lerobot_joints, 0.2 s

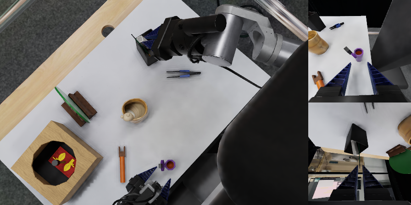R joints -4 -26 20 -109 -17 53 97, 409 -161 149, 57 21 -80, -35 94 0, 15. L joints -11 51 -69 -81 -32 -29 53, 115 92 43, 3 -84 -55, -100 -3 0, 54. Camera 176 60 995, 11 -12 -99, -74 -68 0
{"right_j1.pos": -3.8, "right_j2.pos": -25.9, "right_j3.pos": 19.6, "right_j4.pos": -109.5, "right_j5.pos": -17.0, "right_j6.pos": 52.6, "right_j7.pos": 97.1, "right_grip.pos": 15, "left_j1.pos": -10.5, "left_j2.pos": 51.2, "left_j3.pos": -69.2, "left_j4.pos": -81.0, "left_j5.pos": -31.7, "left_j6.pos": -28.7, "left_j7.pos": 52.6, "left_grip.pos": 52}

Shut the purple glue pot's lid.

{"right_j1.pos": -5.9, "right_j2.pos": -32.0, "right_j3.pos": 23.6, "right_j4.pos": -111.5, "right_j5.pos": -21.4, "right_j6.pos": 53.7, "right_j7.pos": 89.1, "right_grip.pos": 0, "left_j1.pos": -10.5, "left_j2.pos": 51.2, "left_j3.pos": -69.2, "left_j4.pos": -81.0, "left_j5.pos": -31.7, "left_j6.pos": -28.7, "left_j7.pos": 52.6, "left_grip.pos": 53}
